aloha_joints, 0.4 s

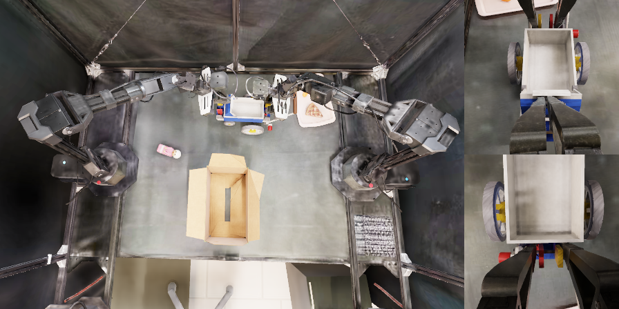R joints -40 3 23 21 47 -50, 224 -115 105, 0 39 -92, 100 -2 -1, 24. L joints 37 6 20 -47 32 68, 229 25 149, 2 -72 -70, -100 -2 -1, 0. Camera -144 -1 987, 21 1 -98, 2 -100 -1
[0.654, 0.111, 0.348, -0.819, 0.567, 1.191, 0.00, -0.693, 0.056, 0.401, 0.360, 0.814, -0.874, 0.36]

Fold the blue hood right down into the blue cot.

[0.683, 0.092, 0.474, -0.910, 0.548, 1.325, 0.00, -0.668, 0.071, 0.391, 0.374, 0.810, -0.886, 0.28]
